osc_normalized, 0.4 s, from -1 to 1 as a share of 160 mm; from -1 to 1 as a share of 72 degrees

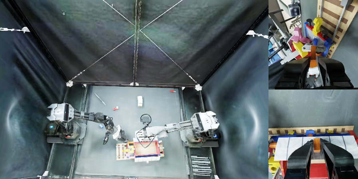R -46 -86 135, 7 1 -100, 8 -100 -1, 11. L -75 43 122, -54 -66 -52, 65 7 -76, 11. Camera -229 15 1235, 45 -1 -89, 2 -100 2

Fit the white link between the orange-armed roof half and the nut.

[0.000, 0.000, 0.000, 0.000, 0.000, 0.000, 1.00, 0.010, -0.002, 0.044, 0.005, -0.073, 0.009, 1.00]
